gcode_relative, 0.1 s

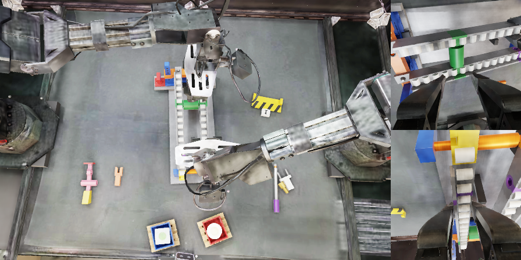R -25 -39 75, 43 5 -90, -7 100 2, 20. L 85 2 142, -15 13 -98, -99 -7 15, 35. Camera -209 -11 784, 29 0 -96, 3 -100 1

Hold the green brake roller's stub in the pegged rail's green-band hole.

T1 G91 G1 X0.0 Y0.0 Z0.0 A0.0 B0.0 C0.0 S0.0
